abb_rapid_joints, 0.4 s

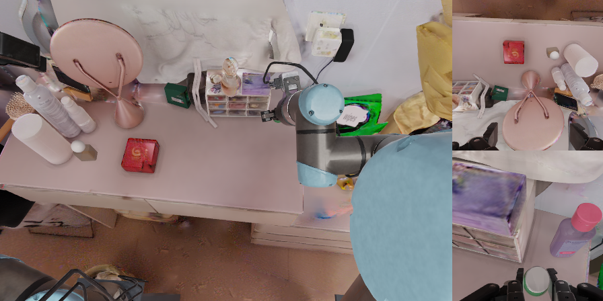R joints 95 -71 131 -179 -85 -188, 536 -98 63, 48 13 -87, 26 -97 0, 30. L joints 72 -126 112 -102 -83 -15, 371 358 432, 47 -2 -88, 2 100 -1, 88. Camera 74 4 771, 43 5 -90, 6 -100 -3
T_ROB_R: MoveAbsJ [95.3,-71.4,131.0,-179.1,-85.1,-188.5], vmax, fine, tool0;
T_ROB_R: g_MoveTo 30.5;
T_ROB_L: MoveAbsJ [71.8,-126.4,111.6,-102.3,-82.7,-15.4], vmax, fine, tool0;
T_ROB_L: g_MoveTo 87.6;

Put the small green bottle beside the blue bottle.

T_ROB_R: MoveAbsJ [89.9,-65.4,130.0,-183.5,-82.5,-193.3], vmax, fine, tool0;
T_ROB_R: g_MoveTo 0.4;
